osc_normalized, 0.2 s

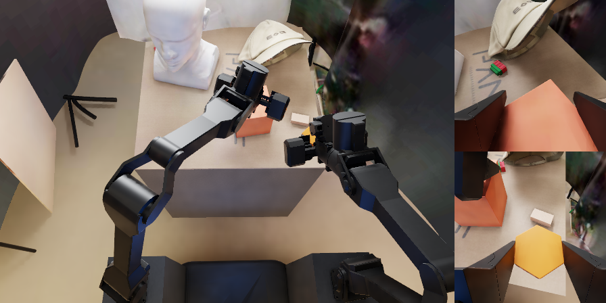R 335 -189 109, 73 13 -68, 18 -98 0, 45. L 478 -60 105, 72 -34 -61, -43 -90 0, 72. Camera -8 24 785, 41 0 -91, -1 -100 -1

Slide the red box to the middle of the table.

[0.000, 0.000, 0.000, 0.000, 0.000, 0.000, 0.07, -0.050, 0.054, 0.004, -0.002, -0.001, -0.042, -0.68]
